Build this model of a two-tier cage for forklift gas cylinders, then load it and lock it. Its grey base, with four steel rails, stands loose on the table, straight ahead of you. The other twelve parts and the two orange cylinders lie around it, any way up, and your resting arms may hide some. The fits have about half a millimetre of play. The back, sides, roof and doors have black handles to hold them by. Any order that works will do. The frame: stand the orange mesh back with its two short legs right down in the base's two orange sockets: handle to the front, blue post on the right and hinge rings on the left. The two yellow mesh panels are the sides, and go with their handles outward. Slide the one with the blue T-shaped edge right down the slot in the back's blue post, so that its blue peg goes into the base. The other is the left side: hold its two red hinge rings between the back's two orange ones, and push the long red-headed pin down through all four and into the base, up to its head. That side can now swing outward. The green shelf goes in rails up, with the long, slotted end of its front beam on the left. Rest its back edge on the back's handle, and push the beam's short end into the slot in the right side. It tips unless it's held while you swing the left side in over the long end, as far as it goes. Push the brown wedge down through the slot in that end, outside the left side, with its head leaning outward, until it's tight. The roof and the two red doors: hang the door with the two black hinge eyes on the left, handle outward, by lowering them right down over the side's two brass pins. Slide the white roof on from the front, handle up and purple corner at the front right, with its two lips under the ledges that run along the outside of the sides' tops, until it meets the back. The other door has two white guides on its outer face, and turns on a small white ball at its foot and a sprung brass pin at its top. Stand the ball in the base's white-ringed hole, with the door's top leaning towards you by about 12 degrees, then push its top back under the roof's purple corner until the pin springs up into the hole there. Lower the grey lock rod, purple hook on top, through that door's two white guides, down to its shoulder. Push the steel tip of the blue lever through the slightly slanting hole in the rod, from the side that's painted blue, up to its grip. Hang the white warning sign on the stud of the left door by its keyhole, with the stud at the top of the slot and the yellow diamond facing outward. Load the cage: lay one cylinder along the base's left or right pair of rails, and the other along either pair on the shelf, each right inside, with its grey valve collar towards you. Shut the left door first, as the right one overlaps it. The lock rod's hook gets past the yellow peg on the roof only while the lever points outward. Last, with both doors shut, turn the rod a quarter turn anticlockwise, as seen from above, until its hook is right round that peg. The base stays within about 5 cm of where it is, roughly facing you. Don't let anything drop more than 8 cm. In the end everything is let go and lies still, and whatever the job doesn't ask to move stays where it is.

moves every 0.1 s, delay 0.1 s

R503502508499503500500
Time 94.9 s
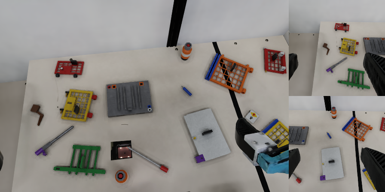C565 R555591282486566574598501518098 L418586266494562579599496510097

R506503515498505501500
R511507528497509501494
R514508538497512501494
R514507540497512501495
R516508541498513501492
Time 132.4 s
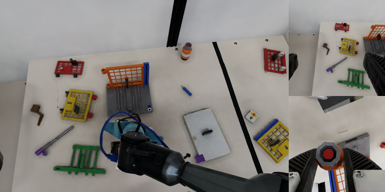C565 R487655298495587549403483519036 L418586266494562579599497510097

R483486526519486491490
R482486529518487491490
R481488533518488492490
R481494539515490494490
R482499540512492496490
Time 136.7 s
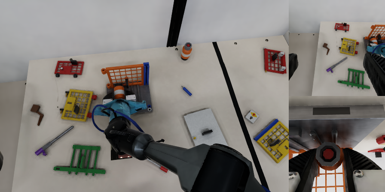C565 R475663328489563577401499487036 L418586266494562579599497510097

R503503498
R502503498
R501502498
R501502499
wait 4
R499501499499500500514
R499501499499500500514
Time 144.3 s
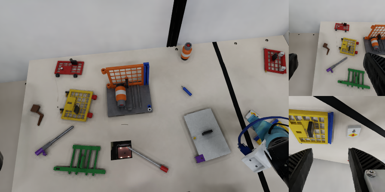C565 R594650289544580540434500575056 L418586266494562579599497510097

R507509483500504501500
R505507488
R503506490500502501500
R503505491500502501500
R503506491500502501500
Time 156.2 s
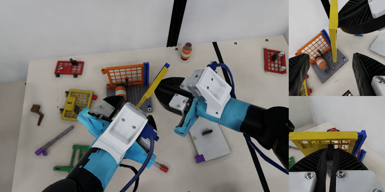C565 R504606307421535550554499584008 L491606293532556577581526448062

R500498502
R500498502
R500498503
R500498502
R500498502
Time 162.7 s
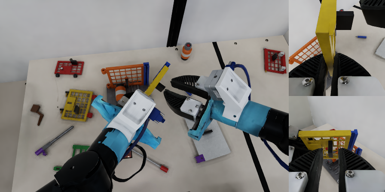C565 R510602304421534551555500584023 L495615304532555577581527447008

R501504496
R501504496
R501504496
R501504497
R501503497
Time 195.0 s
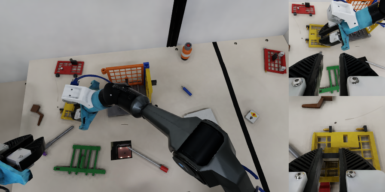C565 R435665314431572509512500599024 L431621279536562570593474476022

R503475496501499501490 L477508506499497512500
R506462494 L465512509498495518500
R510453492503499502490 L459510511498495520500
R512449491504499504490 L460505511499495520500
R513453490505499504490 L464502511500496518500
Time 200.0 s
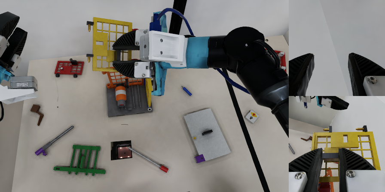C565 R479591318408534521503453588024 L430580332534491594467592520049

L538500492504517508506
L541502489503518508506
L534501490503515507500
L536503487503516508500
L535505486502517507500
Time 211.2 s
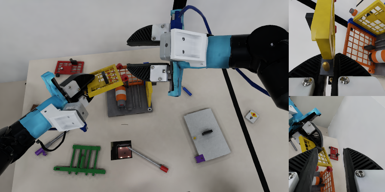C565 R488588316408534521503453588039 L462620319558526577527584452008

L492524487482490486492
L491525489482490486492
L489526492482489486492
L489525496482489486492
L488525500483488487492
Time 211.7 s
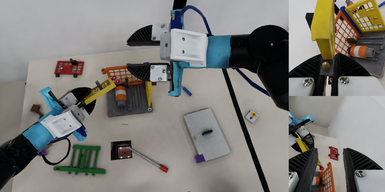C565 R488588316408534521503453588039 L458631314552535578549562439008

L488526502483488487492
L487529502482488487492
L487531501481488487492
L488531500481487487492
L487531499482487487492
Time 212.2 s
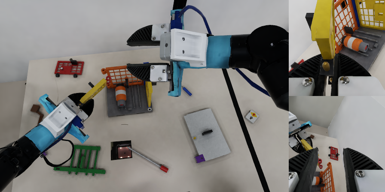C565 R488588316408534521503453588039 L454640314546544577570536438008

L487532498482487487492
L488530499484487488492
L489527500485488490492
L491521500489491492492
L496517502492493494492
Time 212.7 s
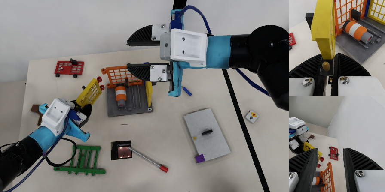C565 R488588316408534521503453588039 L450650313540554574584510447008

L500514505495496496492
L501513506496497497492
L503511506496498498492
L505507508
L506504510
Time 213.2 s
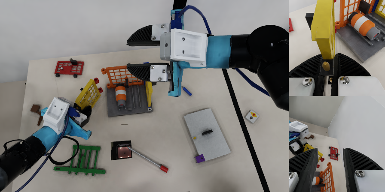C565 R488588316408534521503453588039 L448655314538558572588501453008

L505503510
L504501508
L503501506
L502500505
L502500504
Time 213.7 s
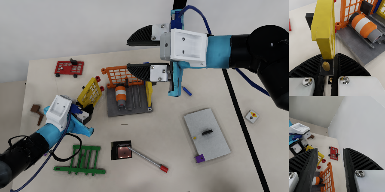C565 R488588316408534521503453588039 L449656316538558572589499454008

L502500504
L502500504
L502500503
L502500502
hold
hold
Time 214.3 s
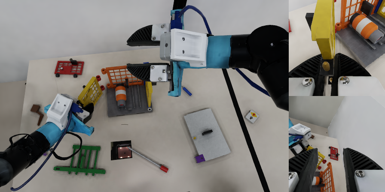C565 R488588316408534521503453588039 L450656317538558572589500453008

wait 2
L502499500
L504498501
L505498502
L504498503500500499492
L501499502
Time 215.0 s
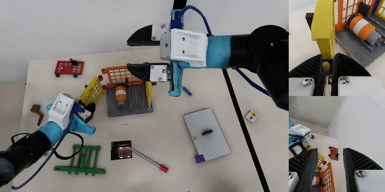C565 R488588316408534521503453588039 L451656317539557572588501452008

hold
hold
hold
L499501500
hold
L500502500
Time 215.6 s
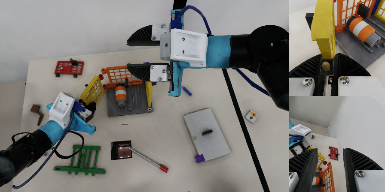C565 R488588316408534521503453588039 L452655318539557572588500452008

L500502500
L501501503
L503500505
L504500506
L505500506
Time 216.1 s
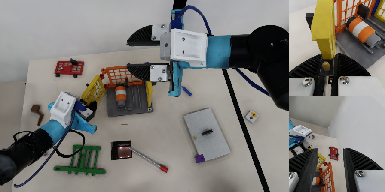C565 R488588316408534521503453588039 L452656319539557572588500452008

L504500505
L503500504
L502501504
L501501503
hold
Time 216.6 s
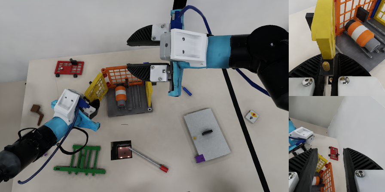C565 R488588316408534521503453588039 L454656320539557572588500452008

hold
hold
hold
hold
hold
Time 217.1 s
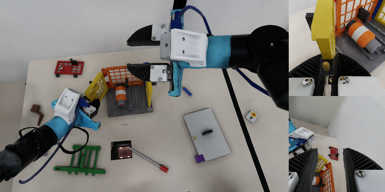C565 R488588316408534521503453588039 L454656321539557572588499453008

R498504496498500498500
R496509492495499497500
R493521484490500494500
R491531478484500492500
R492536474482501490506
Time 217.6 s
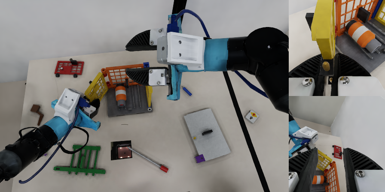C565 R486591313410538519501459591039 L454656321539557572588500453008

R494538473481501488506
R496529480485502491500
R498529479486502490500
R499531476485503489500
R499526480488502490500
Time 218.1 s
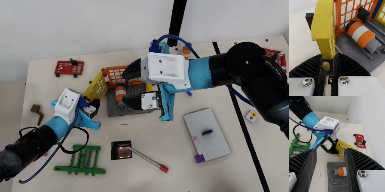C565 R484604303416554508497481598042 L454656321539557572588500453008

R501528479487503489505
R503531477487504488505
R503527479489504490500
R505528478489504488505
R506530478489505487505
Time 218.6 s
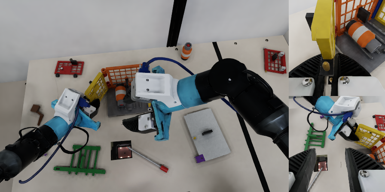C565 R485615292425566500499499600046 L454656321539557572588500453008

R506525482490505488500
R509527481491506487500
R511529479491507486500
R510525482492506488500
R512526483493507486506
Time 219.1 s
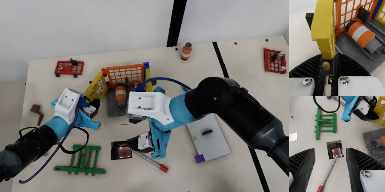C565 R488626283438578493506513599048 L454656321539557572588500453008

R514527481493508485506
R513523484495507487500
R516524485496508486500
R519526484497509484500
R515521488498508487500
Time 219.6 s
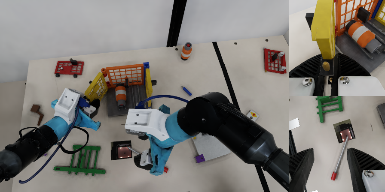C565 R493636274454588490518521596052 L454656321539557572588500453008

R519522488499509486506
R522524487500510484506
R518519491500508487500
R520518493502509487505
R520517494503508487505
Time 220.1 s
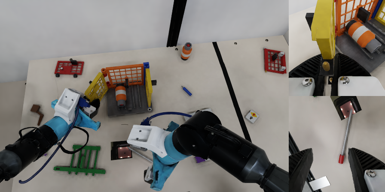C565 R501644267472595490533519593056 L454656321539557572588500453008

R520516494503509487500
R519514497504508489500
R517511498505507491500
R514509500505505492500
R511508501505505494500
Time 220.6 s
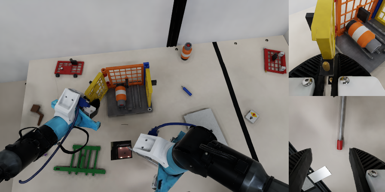C565 R509650263486599495544510589058 L454656321539557572588500453008

R509506502504504495500
R506505502503503496500
R506504503504502496505
R507505503504503496505
R508505502504503496500
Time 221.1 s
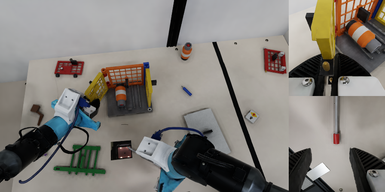C565 R513652263493600499549505587060 L454656321539557572588500453008

R506504503503502497500
R502502504503501498500
R500501504
R500501504
R500501504
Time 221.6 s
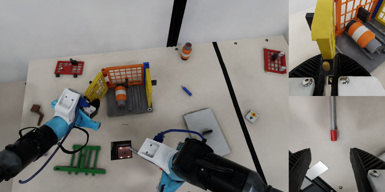C565 R514653262496600501551501586061 L454656321539557572588500453008

R500501504
R500501503
R499501502
hold
hold
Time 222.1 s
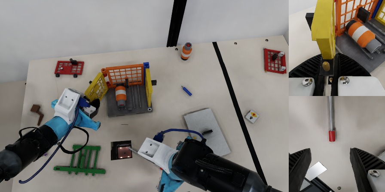C565 R514653263496600503551500586061 L454656321539557572588500453008

hold
hold
R500505500499500500494
R500510500499500500494
R499519500499499500479
R498525499499499500481
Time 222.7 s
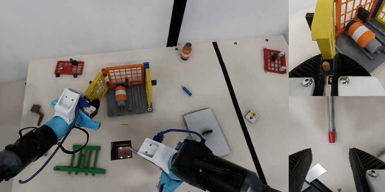C565 R514655263496600503551500586054 L454656321539557572588500453008

R498519499500499500489
R498517500500500500490
R498516501500500501490
R498517501500500500494
R499512500
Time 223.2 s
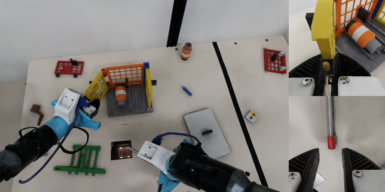C565 R514663263496600502551500586034 L454656321539557572588500453008

R499510500
R499509500
R499510500
R499510500
R500507500
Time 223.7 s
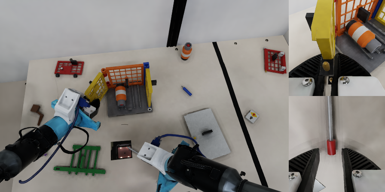C565 R514667263497600503551500586034 L454656321539557572588500453008

R500506500
R500506500
R500505500
R500503500
hold
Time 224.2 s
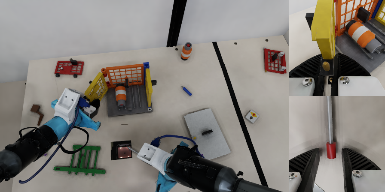C565 R513669263496600503551500586034 L454656321539557572588500453008

hold
hold
R501501500499500500466
R501501500499500500466
R500501500500500500479
R500500499500500500487
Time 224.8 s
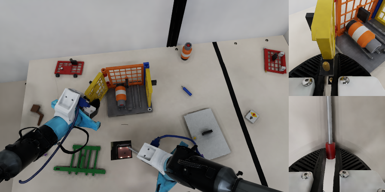C565 R513670263497600502551500586013 L454656321539557572588500453008

R500500499499500500487
R500500500499500500487
hold
hold
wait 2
R500495500
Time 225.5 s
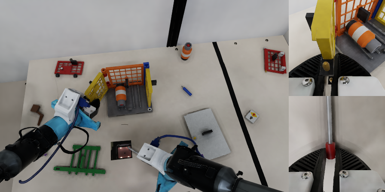C565 R513670263496600502550500586013 L454656321539557572588500453008

R500489500
R500482501500503500490
R500476503501506501490
R499479506501513501490
R497485508501518501490
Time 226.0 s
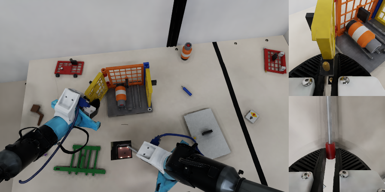C565 R513666264497600501553500585013 L454656321539557572588500453008

R496491509501522501490
R496495511501524501490
R496498511501525500490
R497500511501525500490
R497500512501525500490
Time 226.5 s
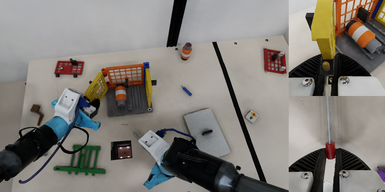C565 R511664266497600502576501565013 L454656321539557572588500453008

R497500512501525500490
R497499512502525500490
R497499512502525500490
R497500512502524500490
R497500512502523500490
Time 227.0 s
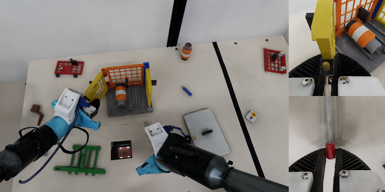C565 R510666270499600503594500535013 L454656321539557572588500453008

R497499510502517500490
R497499510502517501490
R497499511502518501490
R497499510502516501490
R497498509502513501490
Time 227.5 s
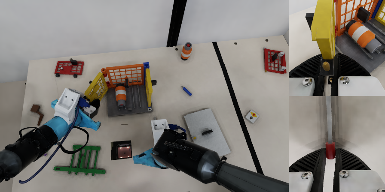C565 R510667272501600503599499510013 L454656321539557572588500453008

R498497507502507501490
R498497506502504501490
R499497505
R499497505
R498496505
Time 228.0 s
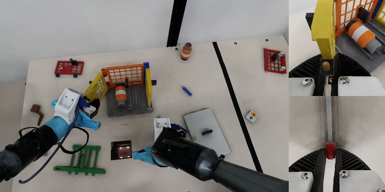C565 R510667273501600503600499502013 L454656321539557572588500453008

R498496505
R498497504
R499498503
R500498502
R500498501
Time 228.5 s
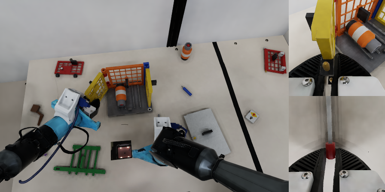C565 R509667274501600504600499501013 L454656321539557572588500453008

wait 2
R500500500
R500502500
R500505500
R501508499
R502507498
R503508497
